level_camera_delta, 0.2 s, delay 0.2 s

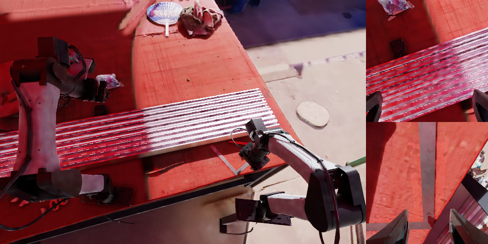R 298 795 262, 1 100 -2, 61 -2 -79, 47. L -298 524 411, 6 88 46, 100 -2 -10, 98. Camera 839, 2 87 50, 100 -2 0

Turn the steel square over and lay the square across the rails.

R497502500500499501499
